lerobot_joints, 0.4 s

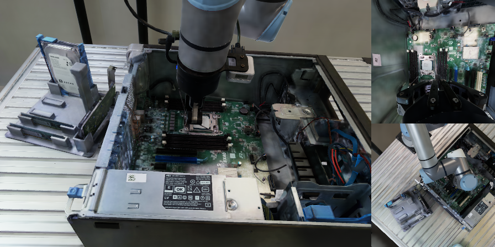R joints 64 -91 129 -118 -96 67, 363 -62 89, -21 1 -98, 98 -4 -21, 3. Camera 762 -104 473, -70 5 -71, 2 100 6
{"j1.pos": 63.9, "j2.pos": -91.0, "j3.pos": 128.8, "j4.pos": -118.0, "j5.pos": -96.0, "j6.pos": 66.8, "grip.pos": 3}

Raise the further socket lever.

{"j1.pos": 66.0, "j2.pos": -92.2, "j3.pos": 127.3, "j4.pos": -115.1, "j5.pos": -95.5, "j6.pos": 68.8, "grip.pos": 0}
